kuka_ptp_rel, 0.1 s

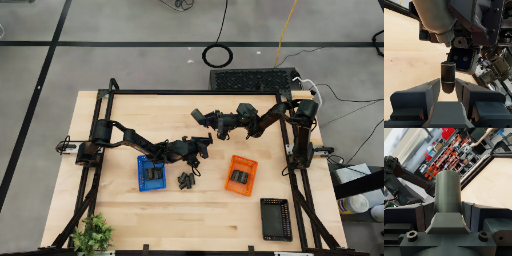R joints -28 113 33 80 -27 -132, 143 -27 150, 2 100 -1, 68 -2 -74, 38. L joints 1 124 54 54 -29 127, 74 -61 92, 47 -85 -23, -53 -48 70, 20. Camera -292 8 1031, 41 0 -91, 0 -100 0

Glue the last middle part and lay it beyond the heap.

R: PTP_REL {A1 -0.18, A2 0.37, A3 -0.01, A4 0.60, A5 0.09, A6 -0.11}
R: GRIP(0.0)
L: GRIP(0.0)
